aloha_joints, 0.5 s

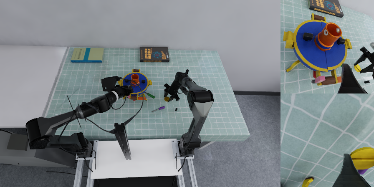R joints 3 110 -70 16 60 55, 329 -222 53, -14 24 -96, -85 -52 0, 39. L joints -61 68 -55 47 35 -87, 265 51 283, 73 -44 -53, -21 -88 44, 34. Camera -194 -8 968, 52 -2 -85, -1 -100 2
[-1.065, 1.186, -0.955, 0.819, 0.606, -1.523, 0.34, 0.060, 1.927, -1.215, 0.283, 1.055, 0.965, 0.39]

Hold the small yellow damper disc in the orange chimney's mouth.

[-1.065, 1.186, -0.955, 0.819, 0.606, -1.523, 0.33, 0.058, 1.906, -1.233, 0.264, 1.090, 0.992, 0.00]
